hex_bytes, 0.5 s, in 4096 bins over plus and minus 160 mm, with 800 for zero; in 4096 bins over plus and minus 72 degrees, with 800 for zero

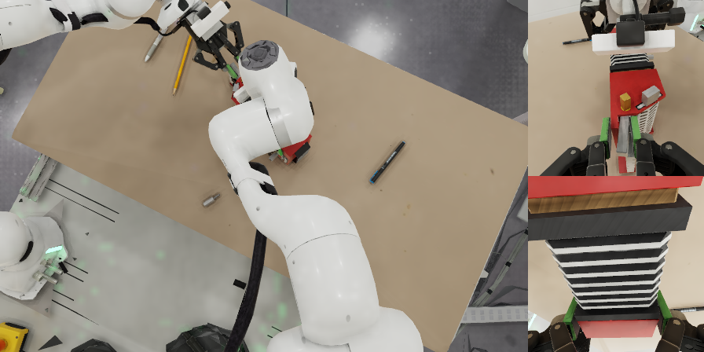R 63 1087 223, 21 95 -23, 73 1 69, 71. L -62 1064 385, 60 47 -65, -73 0 -68, 20. Camera 1181, 0 99 13, 100 0 0

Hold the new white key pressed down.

8838027E38008008009CF800800800800800800FFF
